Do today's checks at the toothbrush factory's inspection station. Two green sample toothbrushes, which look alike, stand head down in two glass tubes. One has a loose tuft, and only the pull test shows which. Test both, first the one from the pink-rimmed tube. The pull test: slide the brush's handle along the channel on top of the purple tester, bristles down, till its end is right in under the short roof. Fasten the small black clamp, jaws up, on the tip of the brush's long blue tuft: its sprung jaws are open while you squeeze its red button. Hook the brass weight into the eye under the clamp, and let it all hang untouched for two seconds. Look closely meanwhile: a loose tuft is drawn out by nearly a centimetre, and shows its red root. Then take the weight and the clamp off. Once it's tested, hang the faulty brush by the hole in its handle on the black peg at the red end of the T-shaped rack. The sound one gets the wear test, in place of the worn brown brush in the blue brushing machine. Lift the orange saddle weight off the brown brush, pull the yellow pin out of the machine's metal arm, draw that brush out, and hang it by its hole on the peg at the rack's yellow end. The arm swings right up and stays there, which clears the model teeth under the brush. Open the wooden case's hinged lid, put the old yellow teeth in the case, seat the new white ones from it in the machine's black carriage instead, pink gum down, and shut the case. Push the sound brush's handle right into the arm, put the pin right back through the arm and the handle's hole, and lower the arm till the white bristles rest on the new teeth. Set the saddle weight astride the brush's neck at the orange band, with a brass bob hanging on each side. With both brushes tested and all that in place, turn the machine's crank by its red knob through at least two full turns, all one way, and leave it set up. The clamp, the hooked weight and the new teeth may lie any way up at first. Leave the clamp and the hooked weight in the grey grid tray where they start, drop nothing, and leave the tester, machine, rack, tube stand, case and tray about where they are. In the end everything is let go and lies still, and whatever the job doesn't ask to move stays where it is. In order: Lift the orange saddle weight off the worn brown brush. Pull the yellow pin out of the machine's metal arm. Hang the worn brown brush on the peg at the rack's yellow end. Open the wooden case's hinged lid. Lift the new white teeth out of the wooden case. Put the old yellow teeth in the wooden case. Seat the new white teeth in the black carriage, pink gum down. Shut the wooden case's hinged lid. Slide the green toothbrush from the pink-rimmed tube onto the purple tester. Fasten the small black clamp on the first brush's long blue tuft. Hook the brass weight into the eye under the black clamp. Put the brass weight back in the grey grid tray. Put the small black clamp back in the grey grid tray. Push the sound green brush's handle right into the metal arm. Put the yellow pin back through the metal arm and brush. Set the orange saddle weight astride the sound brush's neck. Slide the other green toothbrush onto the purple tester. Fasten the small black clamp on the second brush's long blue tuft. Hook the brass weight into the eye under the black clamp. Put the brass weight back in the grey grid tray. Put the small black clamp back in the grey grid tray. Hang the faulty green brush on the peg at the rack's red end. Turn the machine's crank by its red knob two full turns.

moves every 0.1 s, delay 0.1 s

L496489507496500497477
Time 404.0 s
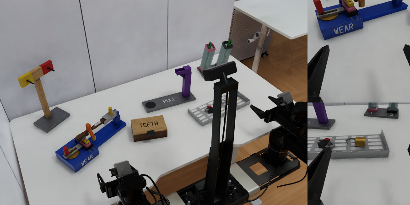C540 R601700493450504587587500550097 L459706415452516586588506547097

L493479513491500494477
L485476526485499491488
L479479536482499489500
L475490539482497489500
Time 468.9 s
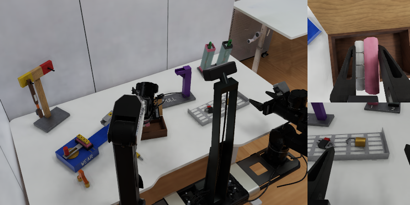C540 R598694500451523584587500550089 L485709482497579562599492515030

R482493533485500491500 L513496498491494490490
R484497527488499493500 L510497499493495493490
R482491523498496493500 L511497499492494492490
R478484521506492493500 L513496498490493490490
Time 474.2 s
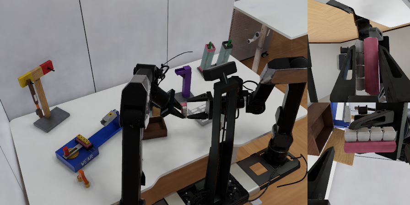C540 R525690471401509490492401489089 L523694469575566498515487598030

R492500499
R492501499
R492501499
R494500499
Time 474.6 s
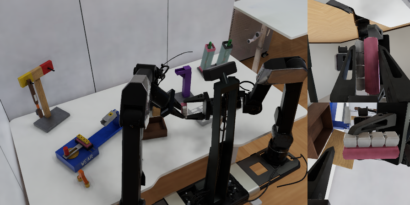C540 R522690471401509490492401489089 L523694469575566498515487598030

R497499500
hold
R500500500500500500464
R500500500500500500464
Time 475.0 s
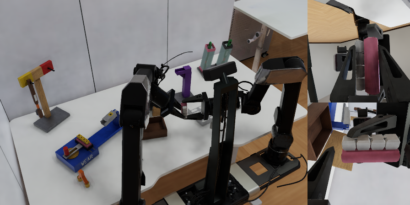C540 R521690471401509489492401489075 L523694469575566498515487598030

R500500500500500500478
R500500500500500500490
R500500500500500500490
R500500500500500500490
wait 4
L500500500500500501520
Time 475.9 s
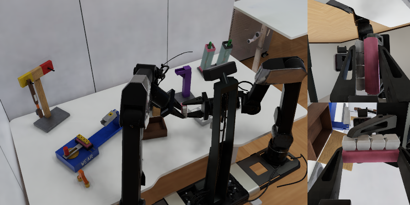C540 R521690471401509490492401489064 L523694469575566498515487598030

L500500500500500500520
L500500500500500500513
hold
hold
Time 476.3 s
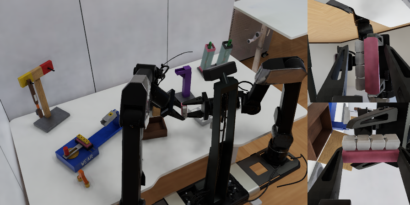C540 R521690471401509490492401489064 L523694469575566498515487598048

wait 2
L492494501
L484489502
L479485505
L478485505
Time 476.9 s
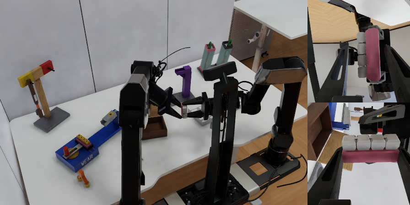C540 R521690471401509490492401489064 L519691469575566497516486598048

L487493504
L495500504
L499503502
L500502501
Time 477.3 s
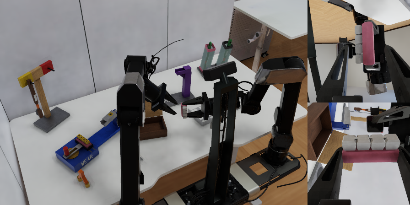C540 R521690471401509490492401489064 L514688470575566498514486598048

hold
hold
L488503497502501505500
L475504492504502510500
L466504490505502513500
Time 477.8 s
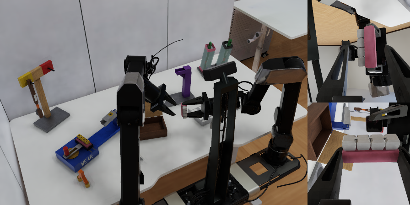C540 R521690471401509490492401489064 L512689469572570498517485597048

L464503488505503514500
L471502490504502511500
L471502490504502511500
L466503489504503513500
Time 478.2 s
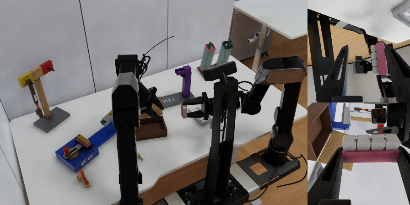C540 R521690471401509490492401489064 L499692466558581500525482595048

L471501490503502510500
L471501491504502511500
L466503490505503514500
L473502492504502511500
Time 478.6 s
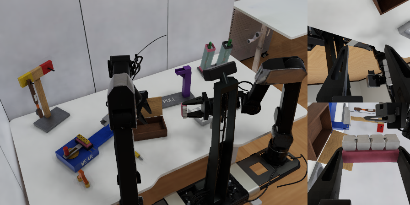C540 R521690471401509490492401489064 L485694462541591503534482592048

L473502492504502511500
L467504491505503513500
L473502492505501510500
L473501492505501511500
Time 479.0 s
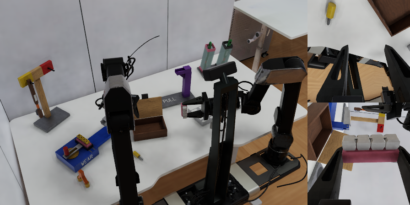C540 R521690471401509490492401489064 L474696460527596507539483590048

L467503492506503514500
L474502493504502510500
L474501492504502511500
L468503493506503515500
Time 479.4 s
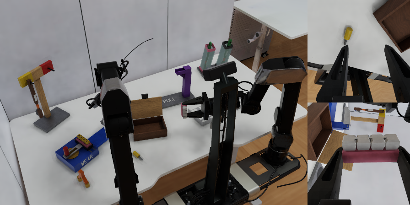C540 R521690471401509490492401489064 L463698458511599512548485587048

L476502494505501510500
L476501493505502511500
L467503494506504515500
L477502494504501510500
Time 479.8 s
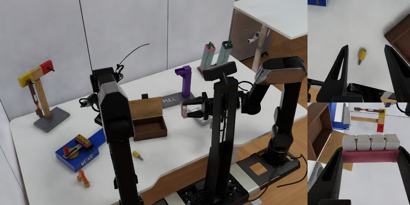C540 R521690471401509490492401489064 L451699456493598519555488583048

L476501493504501511500
L470503494505503514500
L478502494504501510500
L482501495504501509500
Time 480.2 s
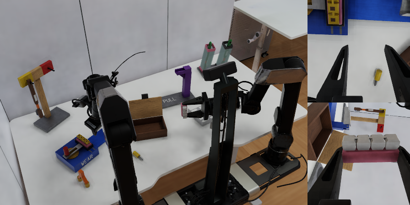C540 R521690471401509490492401489064 L442701455480595524558492581048

L480501497505502510500
L480502495504501509500
L484501495503501507500
L487500497502501506500
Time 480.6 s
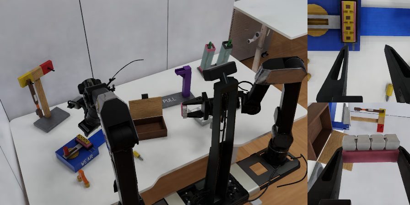C540 R521690471401509490492401489064 L435702454470591530563495578048

L489500497502500506500
L491501497502500505500
L492501497502500504500
L492500497502500504500
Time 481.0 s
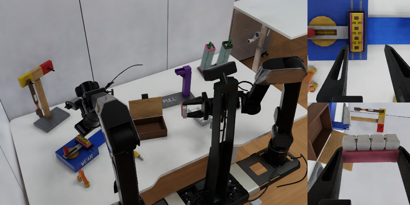C540 R521690471401509490492401489064 L431702454464588532564497577048

L492500497501500504500
L493500497501500504500
L496500498
L499499498
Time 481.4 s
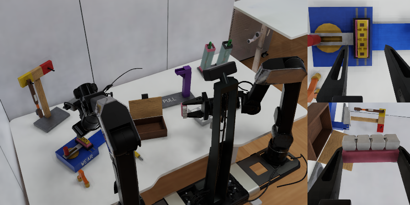C540 R521690471401509490492401489064 L429703454461586534564499577048

hold
hold
hold
hold
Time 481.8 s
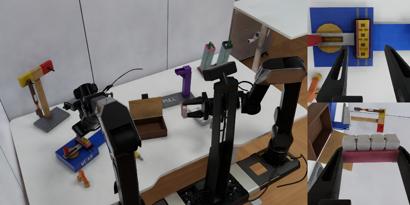C540 R521690471401509490492401489064 L429702454460585534564499577048

hold
hold
L499511500500500499489
L498520501500500499489
L499519500499500498494
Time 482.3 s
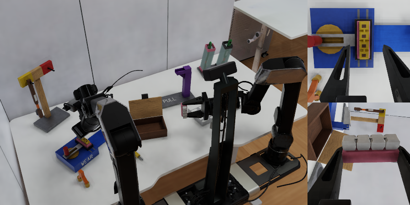C540 R521690471401509490492401489064 L428705454460585535564499577038

L498517501
L497515503
L497515502
L499512502
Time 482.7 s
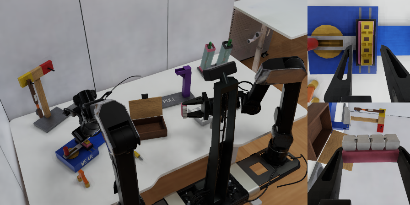C540 R521690471401509490492401489064 L427710454460585534564498577038

L498510502
L498509503
L498509503
L498509503
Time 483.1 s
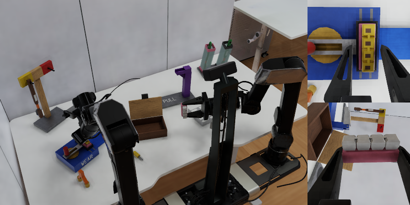C540 R521690471401509490492401489064 L426712455460585534563498577038

L498509503
L499507502
L500504501
L500502501499501499473
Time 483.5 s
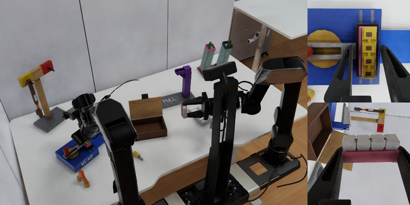C540 R521690471401509490492401489064 L425714456461585534563499577038

L500502501500501499473
L500502501500500500485
L500501500499500500490
L501502500499500500490
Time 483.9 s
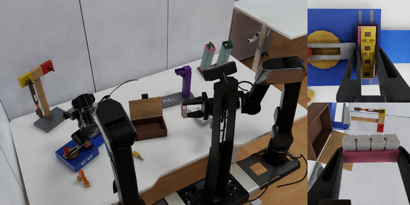C540 R521690471401509490492401489064 L425714456461586534564498577021

L500502500500500500490
hold
hold
hold
hold
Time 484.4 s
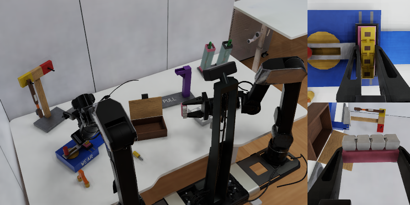C540 R521690471401509490492401489064 L425714456461585534564498577021

L501490500
L501479500
L499470501
L497466503503500502490
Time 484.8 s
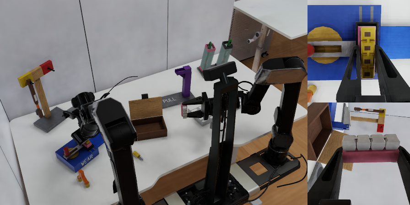C540 R521690471401509490492401489064 L426711455463588531564499577021

L497475503503500502490
L498486503503500502490
L498493502
L498494502
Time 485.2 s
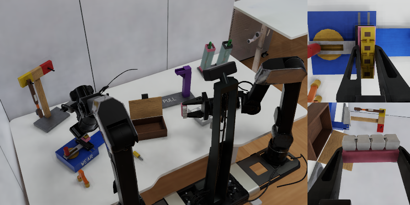C540 R521690471401509490492401489064 L426706455463587533564499577021

L499494501
L498494501
L499495501
L499496501
L499498501
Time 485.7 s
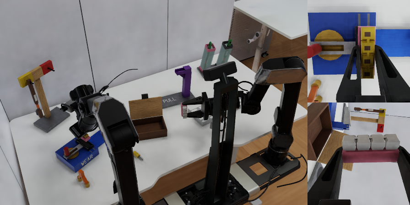C540 R521690471401509490492401489064 L426705455462586534564498577021

hold
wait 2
L515502504500506500490
L529504508500511500490
L525504505500509500490
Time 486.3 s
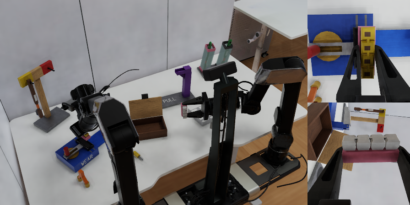C540 R521690471401509490492401489064 L430705457463586537569498573021

L526504505500509500490
L532505507500511500490
L538506509500513500490
L538505509500513501490
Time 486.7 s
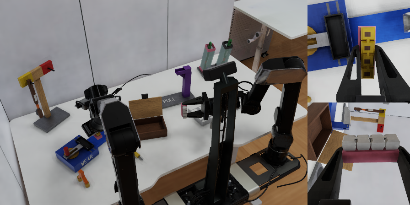C540 R521690471401509490492401489064 L441706460468585542578498562021

L538505510500514500490
L538505510500513500490
L537505511500512500490
L537505514500513500490
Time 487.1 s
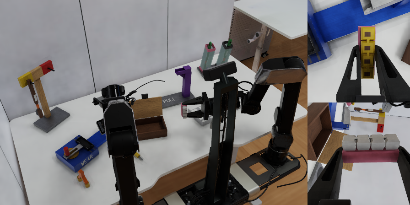C540 R521690471401509490492401489064 L455707464475584547588499548021

L537506516499513500490
L523506509499507500490
L522505512499507500490
L525504515499508500490
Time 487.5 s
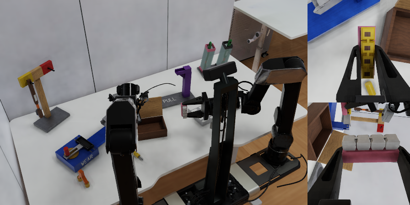C540 R521690471401509490492401489064 L465708469481584550593499537021

L528504517499509500490
L523505513499507500490
L518504511499505500490
L515504510499504500490
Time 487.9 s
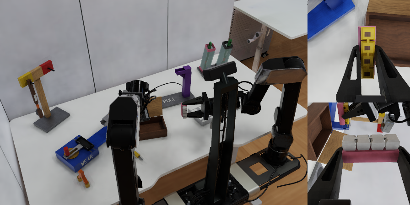C540 R521690471401509490492401489064 L473708474486584552596499528021

L512504508499504501490
L510504506498503501490
L509503505499503500490
L508503505
